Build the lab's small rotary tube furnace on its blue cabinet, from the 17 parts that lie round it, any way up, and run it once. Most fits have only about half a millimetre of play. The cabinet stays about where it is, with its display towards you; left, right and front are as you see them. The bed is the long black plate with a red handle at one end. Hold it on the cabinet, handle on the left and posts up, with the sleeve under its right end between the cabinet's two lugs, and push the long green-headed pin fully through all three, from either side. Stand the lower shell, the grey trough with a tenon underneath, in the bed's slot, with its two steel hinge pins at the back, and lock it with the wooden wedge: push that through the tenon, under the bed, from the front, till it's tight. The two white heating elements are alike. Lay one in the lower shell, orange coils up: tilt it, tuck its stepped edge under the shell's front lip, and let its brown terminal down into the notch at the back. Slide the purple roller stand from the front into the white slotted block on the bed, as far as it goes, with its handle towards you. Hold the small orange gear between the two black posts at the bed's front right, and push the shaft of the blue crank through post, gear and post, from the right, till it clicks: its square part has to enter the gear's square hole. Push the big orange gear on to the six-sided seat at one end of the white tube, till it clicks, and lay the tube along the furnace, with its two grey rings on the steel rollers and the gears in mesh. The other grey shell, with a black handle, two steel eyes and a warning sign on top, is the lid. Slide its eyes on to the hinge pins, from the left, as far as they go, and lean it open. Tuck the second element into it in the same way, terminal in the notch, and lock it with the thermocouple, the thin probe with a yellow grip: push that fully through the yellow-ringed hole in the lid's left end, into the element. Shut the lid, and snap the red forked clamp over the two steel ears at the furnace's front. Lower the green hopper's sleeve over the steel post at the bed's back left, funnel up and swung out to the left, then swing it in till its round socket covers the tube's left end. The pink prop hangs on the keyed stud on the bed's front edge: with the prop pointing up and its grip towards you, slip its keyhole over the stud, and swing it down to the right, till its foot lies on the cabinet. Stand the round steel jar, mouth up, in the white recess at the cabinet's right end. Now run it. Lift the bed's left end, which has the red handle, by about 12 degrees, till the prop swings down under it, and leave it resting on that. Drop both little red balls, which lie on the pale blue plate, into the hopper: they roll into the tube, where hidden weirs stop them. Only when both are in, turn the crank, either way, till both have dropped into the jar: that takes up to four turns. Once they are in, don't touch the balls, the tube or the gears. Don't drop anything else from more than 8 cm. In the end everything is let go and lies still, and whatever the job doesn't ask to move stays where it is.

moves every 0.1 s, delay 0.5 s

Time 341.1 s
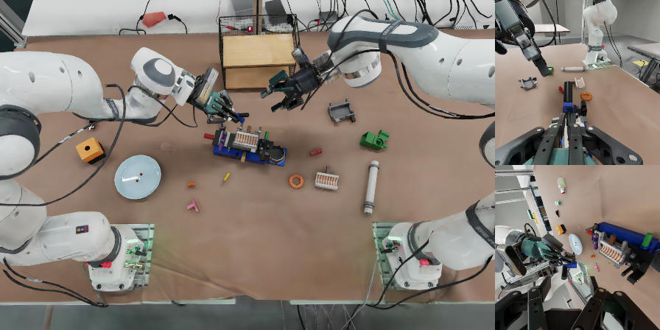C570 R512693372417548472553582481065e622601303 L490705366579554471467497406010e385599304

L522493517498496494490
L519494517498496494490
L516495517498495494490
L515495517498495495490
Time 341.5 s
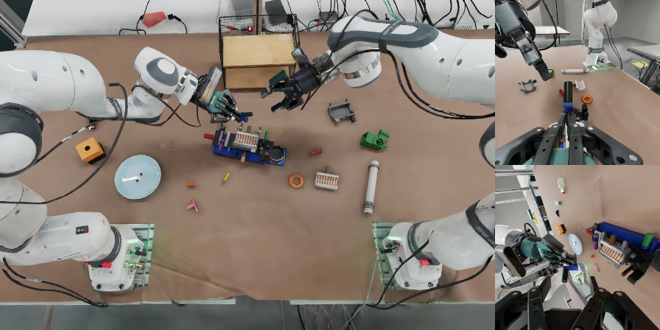C570 R512693372417548472553582481065e622601303 L493704366580553470467497406010e386599306

L515495517499496495490
L515494517499496495490
L513495514499497495490
L509498510499498496490
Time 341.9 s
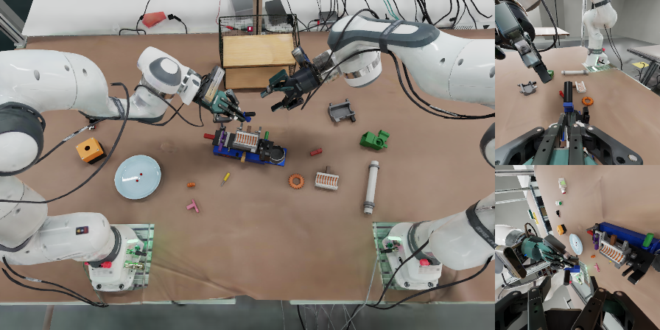C570 R512692372416548473553583481065e622600303 L495704366580552470466497406010e386600307

L504500506
L501500502
hold
L498498498
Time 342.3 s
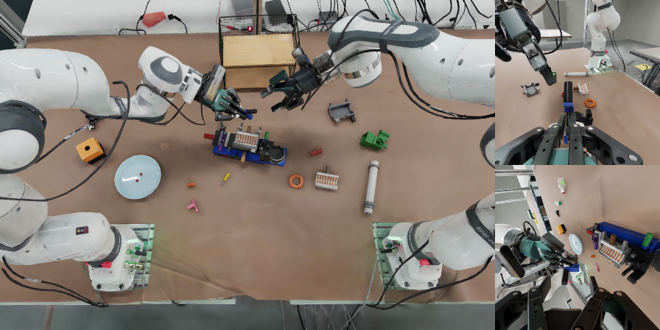C570 R512692372417548472553582481065e622600303 L497703368582550471468497405010e386601308

L497498498
L497499498
L497500498
L497500498
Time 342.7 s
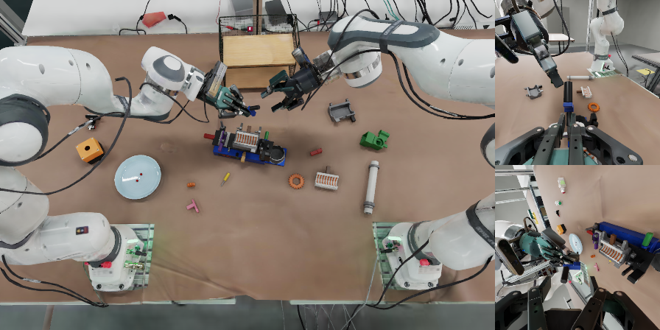C570 R512692371417548472553582481065e622600302 L499703370584547472470496405010e386603311

L497500497
L497500497
L497500497
R494502500 L497500497
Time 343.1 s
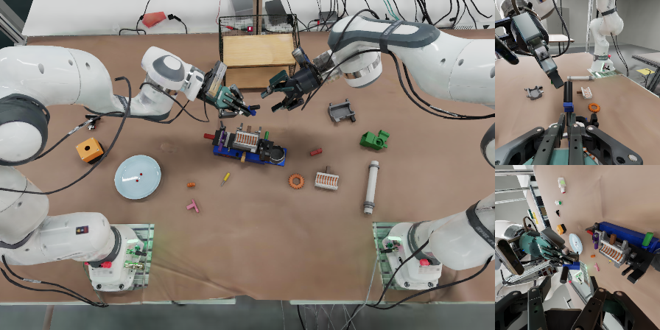C570 R513692371417548472553583481065e622600302 L499702370584547472470497405010e386603311

R489504500500500499500 L497500497
R483506498 L498500497
R479509498499500498500 L498500498
R477512500
R477514502
R478514504
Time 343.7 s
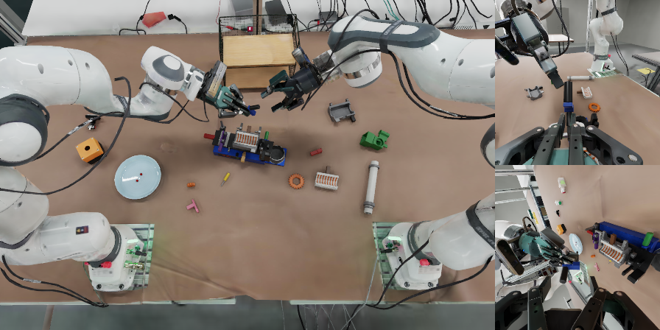C570 R512692371416548472553583481065e622600302 L499702370584547472470498405010e386603311

R480514506
R480513508
R481512509
R481511509
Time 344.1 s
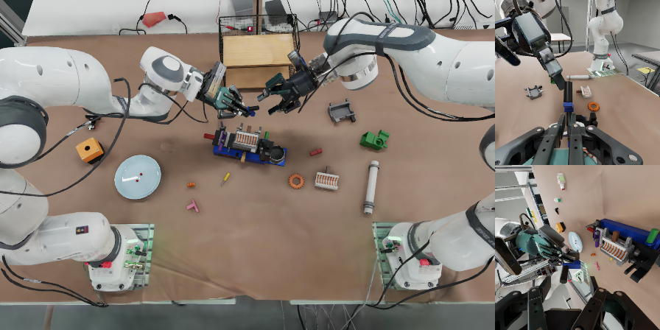C570 R509693368417548471554582482065e621600302 L498702370583548472470498405010e386602310

R482511508
R482511508
R483510508
R485509509
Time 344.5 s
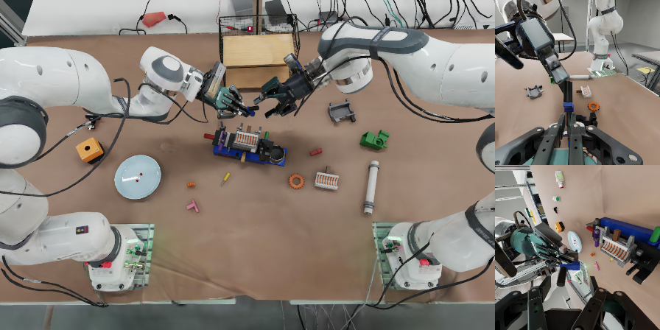C570 R507695367418549471555582481065e619601302 L498702370583548472470498405010e386602310

R486508510
R487508510
R488508510
R489507509
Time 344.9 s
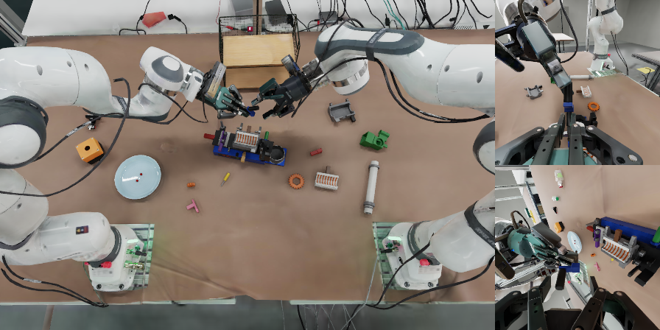C570 R505696366418549471555581481065e618601303 L498702370583548472470498405010e386602310

R492506506
R496503504
hold
R501498500
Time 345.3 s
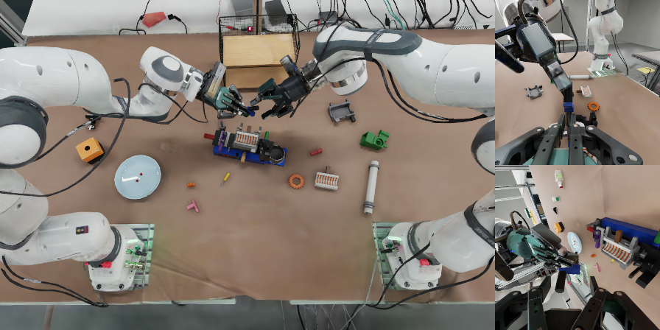C570 R504696367418549472555582481065e618602304 L498702370583548472470498405010e386602310

R502497498
R503497498
R503498497
R503498498
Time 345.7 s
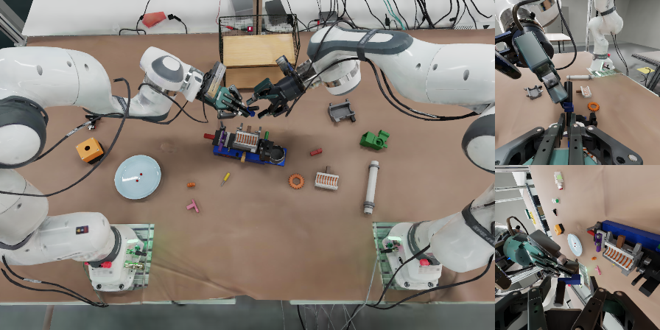C570 R501699369417548472554582480065e616604307 L498702370583548472470498405010e386602310

R503498498
R503498497
R503498497
R503498497
R503499497
R503500497
R503501497
R503501498
R502501499
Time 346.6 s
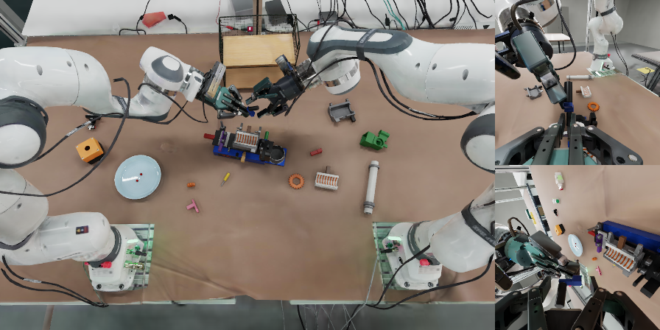C570 R500698370417548472554582480065e616604307 L498702370583548472470498405010e386602310

hold
hold
hold
hold
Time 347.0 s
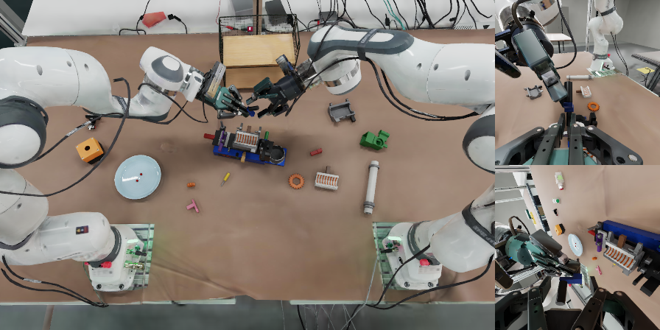C570 R501698369417548472554582480065e616604306 L498702370583548472470498405010e386602310

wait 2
R500500501501500500460
R500500501501500500460
R500500500501500500460
R499500500501500500460
R500503499500499500461
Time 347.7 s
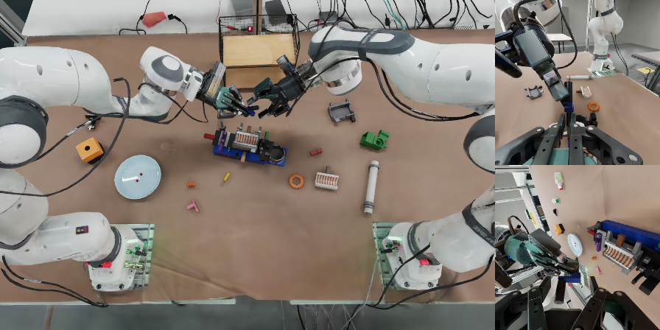C570 R501698369417549472555581480065e617604306 L498702370584547472470498405010e386602310

R500503499500499500461
R500503499500499500461
R500503499
R500503499
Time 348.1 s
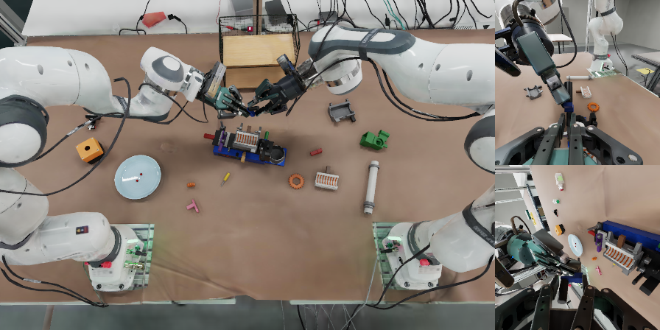C570 R501697369417549472555582481039e617604306 L498703370584547472470497405010e386602311

R500503499
R500503499
R500503499
R500503499
R500503499
R500503499
R500503499
R500503499
R500503499
R500503499
R500503499
R500503499
R499502499
R499502499
R499502499
R499502499 L500499501500500501517
R499502499 L500499501500499501517
R499502500 L500499501500499501517
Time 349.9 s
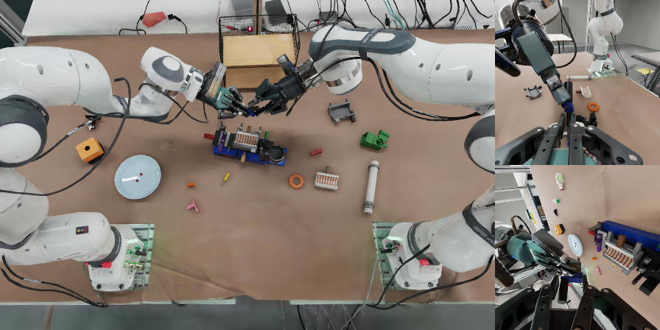C570 R501697369417549472554582481039e617604306 L499703370584547472469497405010e386602311

R498498502 L499501499500500501507
R497491506 L498506495
R497487507 L498508493
R497487506 L499508493
R498489505 L498508494
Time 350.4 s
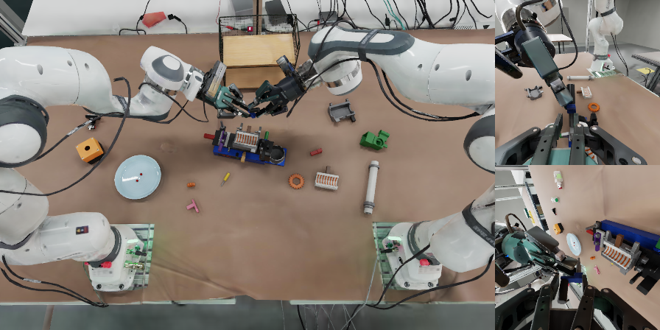C570 R502699368418549471556581482039e617604306 L499701371584547472470498405023e386602311

R499492503 L499506496
R500495501 L499504498
R501497500 L500502500
R501497499 L492497503
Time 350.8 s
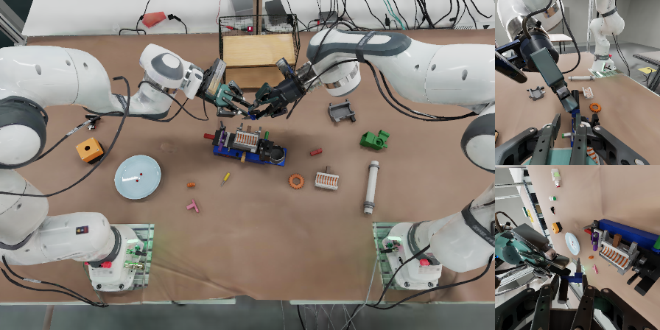C570 R502700368418549470556581482039e616604307 L499701371584548473470499405026e386602310

R501498499 L486493506
R501499499 L482491507
L483490505
R502501498 L484488503
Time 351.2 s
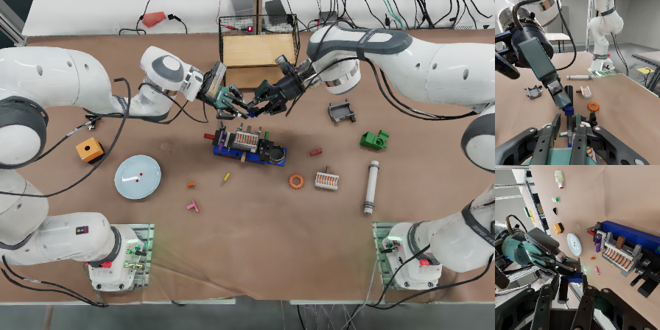C570 R501698369418549471555582483039e616604307 L498702370583548472470497405026e386602310

R502502498 L485488501
R502501499 L486488500
L486489499
L486490499
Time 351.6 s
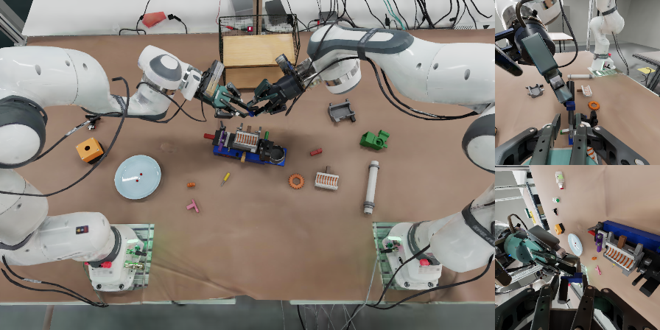C570 R501697369417549471555582481039e616604307 L496702371583548473471497404026e385602310

L485490499
L485491498
L488492498
L490494497
